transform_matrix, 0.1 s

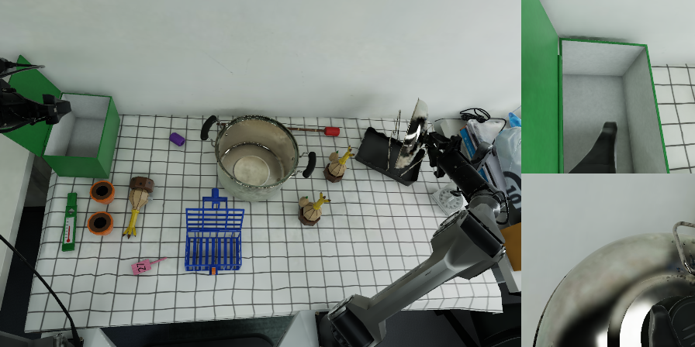R 448 -647 156, 95 8 -31, -29 -18 -94, 36. L 465 318 263, 65 -30 -69, -17 -95 25, 83. Camera -1 12 864, 44 -19 -88, -10 -98 16
right matrix: 0.132 -0.293 0.947 0.448 -0.980 -0.181 0.080 -0.647 0.148 -0.939 -0.311 0.156; gripper: 0.036
left matrix: 0.736 -0.174 0.655 0.465 0.042 -0.953 -0.300 0.318 0.676 0.248 -0.694 0.263; gripper: 0.083

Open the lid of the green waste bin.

right matrix: 0.129 -0.305 0.944 0.448 -0.983 -0.165 0.081 -0.648 0.132 -0.938 -0.321 0.137; gripper: 0.000
left matrix: 0.798 -0.161 0.581 0.457 0.003 -0.962 -0.272 0.285 0.603 0.219 -0.767 0.246; gripper: 0.085
